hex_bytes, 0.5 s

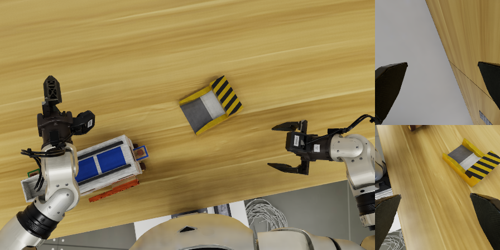R 201 721 94, -70 70 12, 17 0 99, 79. L -278 620 188, -32 37 87, -26 85 -45, 80. Camera 894, 0 98 20, 100 0 0

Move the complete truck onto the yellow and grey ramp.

800800800800800800010798A8C77D3A17AF6D5000
